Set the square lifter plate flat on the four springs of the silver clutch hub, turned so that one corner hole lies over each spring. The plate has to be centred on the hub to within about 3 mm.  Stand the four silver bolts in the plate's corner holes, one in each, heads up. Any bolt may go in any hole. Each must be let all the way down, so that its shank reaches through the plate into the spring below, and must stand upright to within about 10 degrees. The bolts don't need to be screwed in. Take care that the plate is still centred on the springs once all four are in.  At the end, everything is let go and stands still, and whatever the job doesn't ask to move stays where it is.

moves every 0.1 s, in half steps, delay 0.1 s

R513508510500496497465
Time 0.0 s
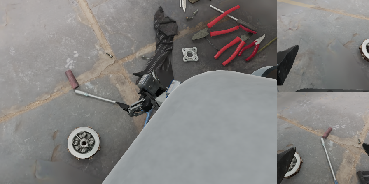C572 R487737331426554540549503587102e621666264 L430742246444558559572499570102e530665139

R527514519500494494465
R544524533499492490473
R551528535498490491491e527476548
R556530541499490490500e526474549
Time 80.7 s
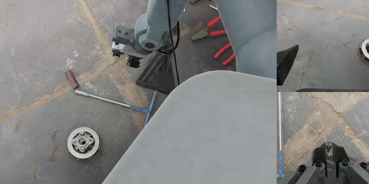C572 R491774363475596510518495598010e530613367 L430742246444558559572499570102e530665139

R468478425502490524492
R473484426499490524492
R476486426499490524492e517528504
R476490429499490524492e515536503
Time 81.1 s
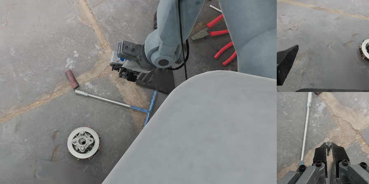C572 R483769351457590509511495599010e532615368 L430742246444558559572499570102e530665139

R473492426499490524492
R472492427499490524492
R471494425498490525492
R472498427497490524492e521558497
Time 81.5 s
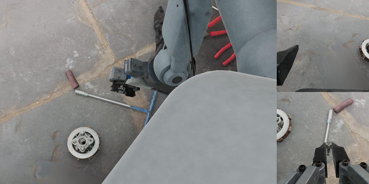C572 R476766337440580506505495600010e533623367 L430742246444558559572499570102e530665139

R474500430497488524492e533564498
R474502438498492525492
R471504435497492524492
R470508431497488524492e530572485
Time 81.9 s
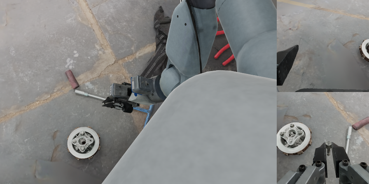C572 R470765324426567500497497600010e537635366 L430742246444558559572499570102e530665139

R468508435497488524492e547576484
R475518445495492522491
R468516441495490525491
R472526445495490522491e525580465
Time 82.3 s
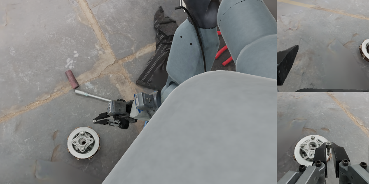C572 R463766310416553491489499599010e540649362 L430742246444558559572499570102e530665139

R478530456496492520491e542576467
R488528476496496514491
R490528485496494514491
R491526487497492515491e535552467
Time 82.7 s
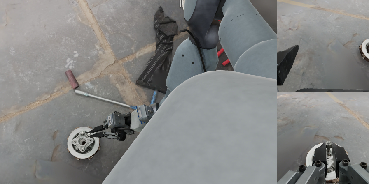C572 R458770301410540483482501598010e545662356 L430742246444558559572499570102e530665139

R498530494498494513491e570556464
R502524506498500507491
R499518511
R498514504
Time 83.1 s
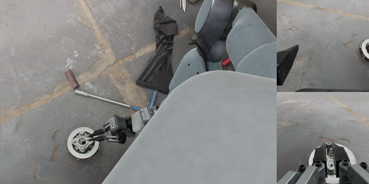C572 R458775299408533479478501598010e552670350 L430742246444558559572499570102e530665139

R499516498e533520483
R500512497e538518483
R502514506
R502516506
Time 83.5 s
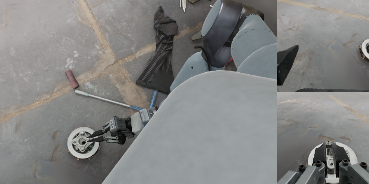C572 R457777299408533479478501598010e557673348 L430742246444558559572499570102e530665139

R501512502e524514485
R500504497e525510489
R501502504
hold
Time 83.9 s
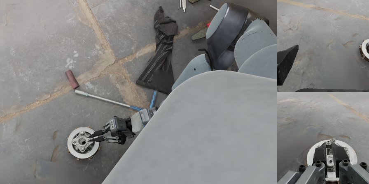C572 R457778299408533479478501598010e560675346 L430742246444558559572499570102e530665139

hold
hold
R505504503
R510506505
R507506505
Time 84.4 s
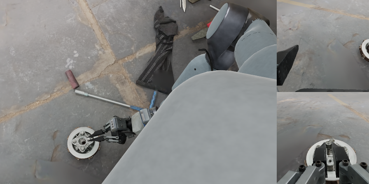C572 R458779299408533479478501598010e560675345 L430742246444558559572499570102e530665139

R504506502e530510485
R500506500e534512481
R501506504
R500508506
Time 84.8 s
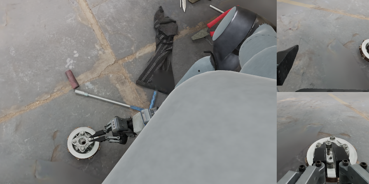C572 R458780299408533479478501598010e564677343 L430742246444558559572499570102e530665139

R501510502
R502512499e520514480
R499512498e525516476
R500512503
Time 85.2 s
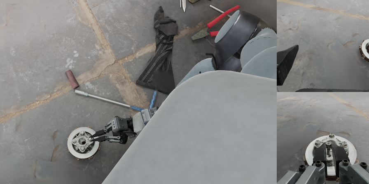C572 R459782300408533479478501597010e566678341 L430742246444558559572499570102e530665139

R498510501
R500508500
R500506500e517510483
R500504500e518508484
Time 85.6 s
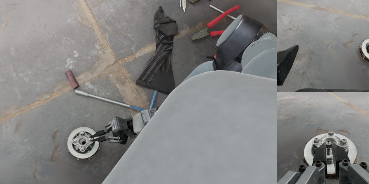C572 R458783300408533479478501598010e567680339 L430742246444558559572499570102e530665139

R501504502
hold
hold
hold
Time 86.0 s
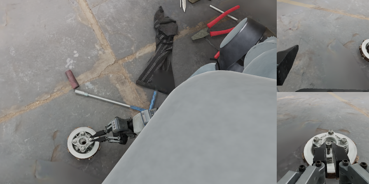C572 R458784300408533479478501598010e569681338 L430742246444558559572499570102e530665139

hold
R500504500
R499510498
R499512498
R499512498e512514477
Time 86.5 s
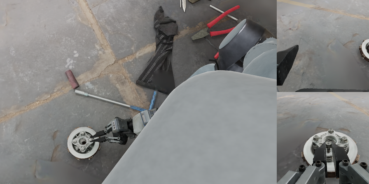C572 R458785300408533479478501598010e569682337 L430742246444558559572499570102e530665139

R500512500e518514474
R500510503
R500506503500502500515
R500502500500500500515
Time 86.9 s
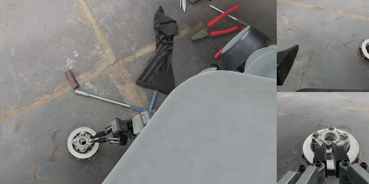C572 R458787300408533479478501598010e570684333 L430742246444558559572499570102e530665139

R500500500500500500513
R500500500500500500505e512504490
Re512504490
hold
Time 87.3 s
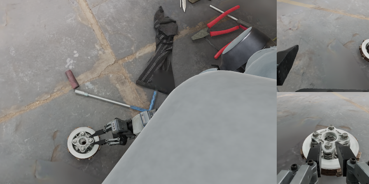C572 R458787300408533479478501598024e571684333 L430742246444558559572499570102e530665139

hold
hold
hold
hold
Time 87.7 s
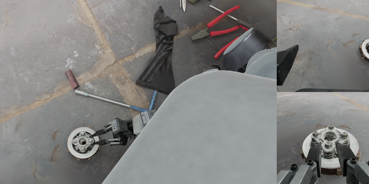C572 R458787300408533479479501598024e572684332 L430742246444558559572499570102e530665139

hold
hold
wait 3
R508484501
R518468503
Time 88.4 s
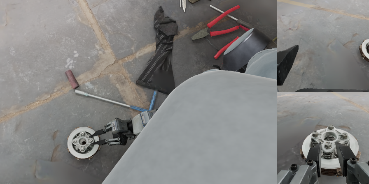C572 R458787300408533479478501598024e573684333 L430742246444558559572499570102e530665139

R531456508500500500540
R538452507498500501540e559468513
R545454506498500501540e562466508
R549456508498502501528
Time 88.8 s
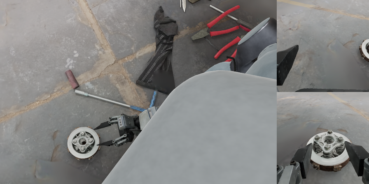C572 R465779301408533479478501598058e580678336 L430742246444558559572499570102e530665139

R549458511500500500516
R550460510500500500507
R535472507e540476500
R521484500e531490490
